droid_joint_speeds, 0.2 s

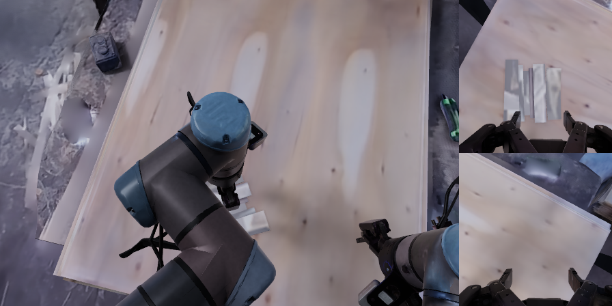R joints 85 -93 107 -104 -90 -123, 470 -240 240, 0 1 -100, -88 -48 0, 87. L joints 54 -73 85 -102 -90 26, 567 77 230, 0 1 -100, 88 48 0, 71. Camera 395 24 907, 34 8 -94, 22 -98 0

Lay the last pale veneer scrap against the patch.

[0.00, 0.00, 0.00, 0.00, 0.00, 0.00, 0.00, -0.04, -0.03, -0.01, 0.03, -0.02, -0.04, 0.01]
